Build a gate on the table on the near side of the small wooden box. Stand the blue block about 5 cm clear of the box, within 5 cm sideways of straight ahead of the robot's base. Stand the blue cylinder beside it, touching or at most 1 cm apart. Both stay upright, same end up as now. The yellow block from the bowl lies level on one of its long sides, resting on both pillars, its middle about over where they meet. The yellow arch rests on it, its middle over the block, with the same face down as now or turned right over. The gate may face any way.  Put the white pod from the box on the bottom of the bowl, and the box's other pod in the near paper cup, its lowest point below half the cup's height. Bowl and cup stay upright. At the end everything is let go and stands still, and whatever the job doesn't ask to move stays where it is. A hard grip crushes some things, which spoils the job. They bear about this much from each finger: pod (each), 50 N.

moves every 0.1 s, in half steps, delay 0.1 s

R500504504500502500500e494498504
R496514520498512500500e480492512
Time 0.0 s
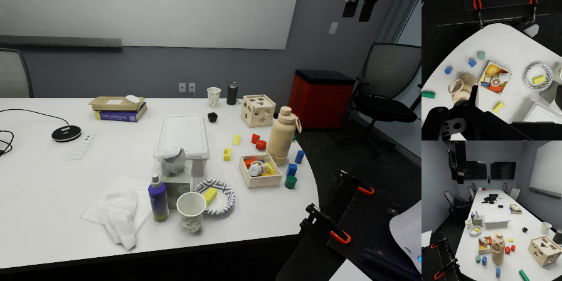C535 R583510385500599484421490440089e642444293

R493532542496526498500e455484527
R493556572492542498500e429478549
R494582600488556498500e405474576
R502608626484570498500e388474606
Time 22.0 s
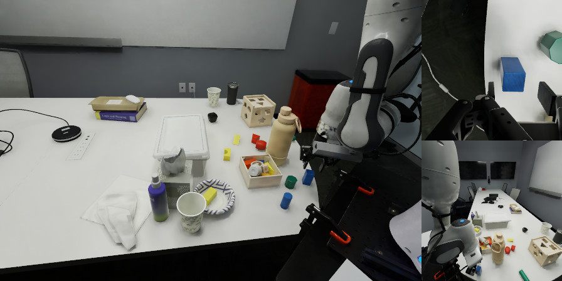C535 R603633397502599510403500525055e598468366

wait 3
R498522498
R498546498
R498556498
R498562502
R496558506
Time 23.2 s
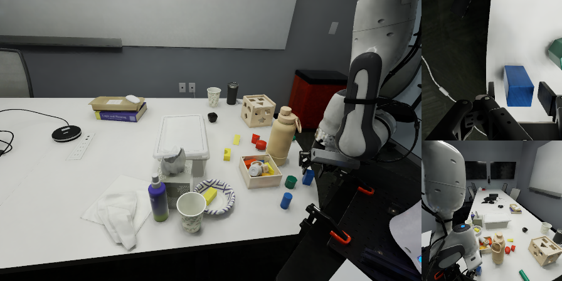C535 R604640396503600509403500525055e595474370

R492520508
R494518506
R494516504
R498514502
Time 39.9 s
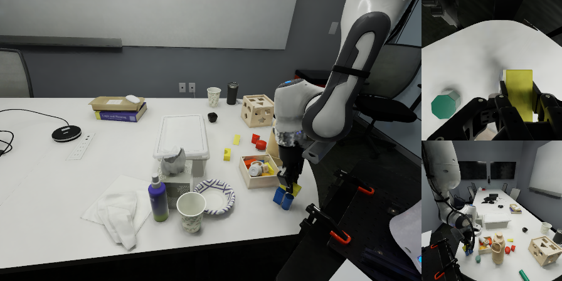C535 R573630366520596479429500429029e599462359

R490506510
R490506512
R492506510
R492506508
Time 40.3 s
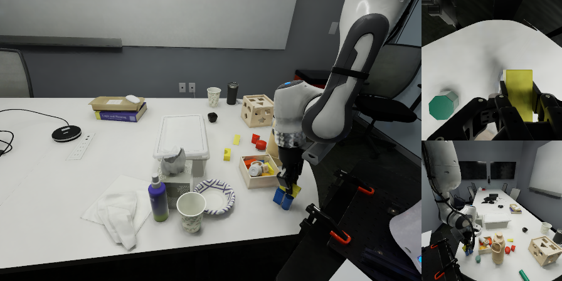C535 R573631366520596480430500429029e598462360

R494504504
R496504502
hold
hold
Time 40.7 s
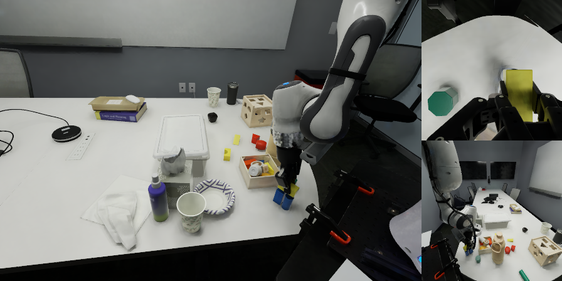C535 R572632367520596480430500429029e597463360

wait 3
R502508498
R504518498
R504524498
R502526498
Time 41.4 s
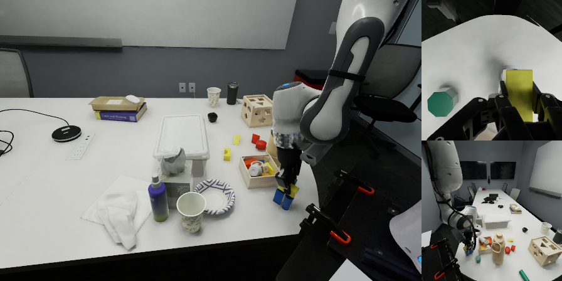C535 R572633367520596480430499428029e597464361

R498522498
R498514500
R498508500
R498506500
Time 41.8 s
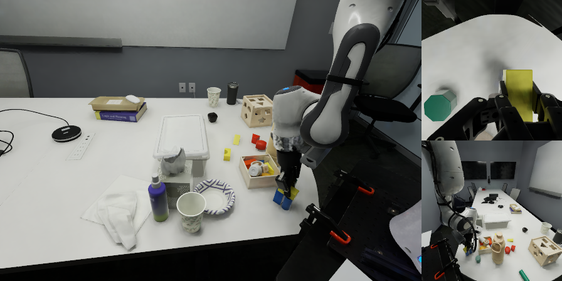C535 R573635367520596480431499428029e595466362

R498506500
R496506500
R496504500502502500519
R498504500502502500519
R498504500502502500519
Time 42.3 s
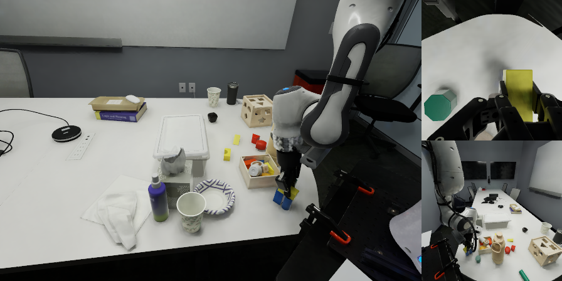C535 R573635367520596480431499428037e595466362

R498504500500502498512
R498476500500504498500
R498448500500508500500
R488432510500530498500
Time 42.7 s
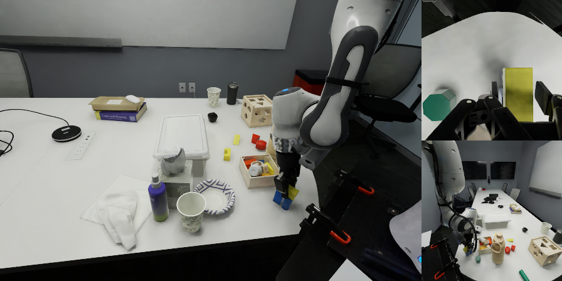C535 R572635367519596481430500429048e596465362

R482420518498552498500
R473424528498568498506
R465432533498576498506
R459444537496582496500
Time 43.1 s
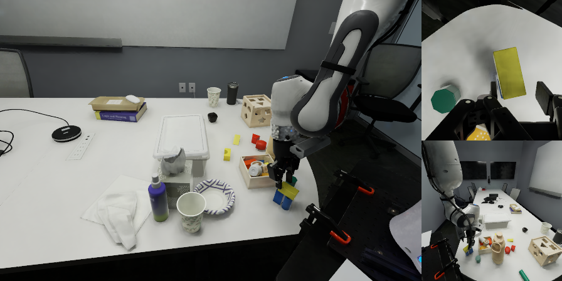C535 R567628372513596477414499448052e599462360

R451454537494584498500
R445462539494584498500
R443466539494584498500
R441474539492584500500
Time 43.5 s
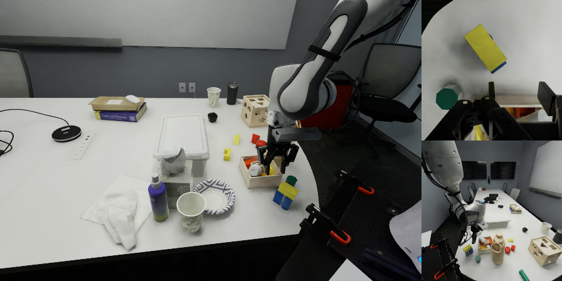C535 R559623381501597475400500494055e602460360

R439478537492584500500
R437490537490586502500
R435498539492586504500
R445516531492572504500
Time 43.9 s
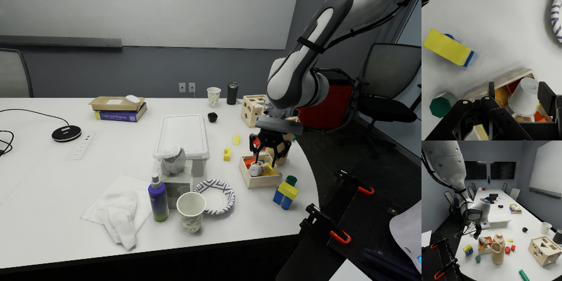C535 R551621388492597475405500531055e602461360

R454530521494560504500
R468526507494538504500
R478516498494522504500
R484504494496510502500
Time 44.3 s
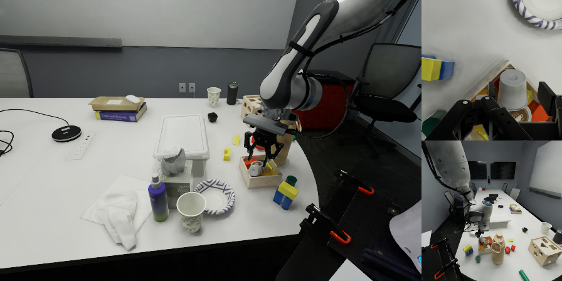C535 R547625392484596477417500556055e601465364

R486496494498506502500
R488490494
R490490494
R494492494
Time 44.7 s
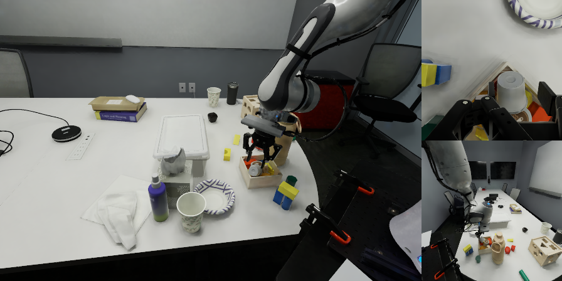C535 R545626392483596477419500559055e600466365

R496492494
R498492496
R500492498
R504494498
